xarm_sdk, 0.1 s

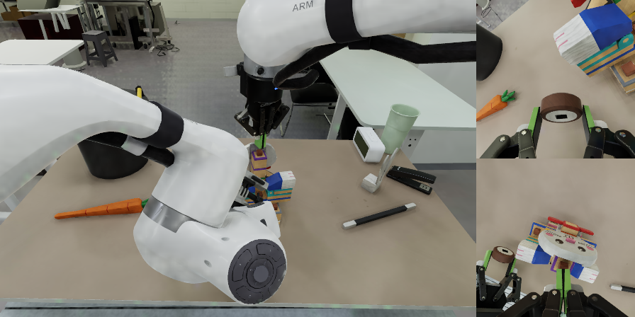R 440 -52 213, 0 0 -100, 48 -88 -1, 0. L 330 58 79, 74 23 -64, -11 -89 -44, 51. Camera -64 7 562, 78 -1 -62, -1 -100 1
right.set_servo_cartesian([440.2, -52.0, 212.9, -179.7, 0.1, 28.7])
right.set_gripper_position(1)
left.set_servo_cartesian([330.1, 58.2, 78.9, -145.3, -39.0, -30.6])
left.set_gripper_position(528)

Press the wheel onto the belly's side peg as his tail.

right.set_servo_cartesian([440.2, -51.9, 212.9, -179.7, 0.0, 28.7])
right.set_gripper_position(5)
left.set_servo_cartesian([325.1, 32.8, 74.1, -148.5, -43.6, -25.8])
left.set_gripper_position(116)
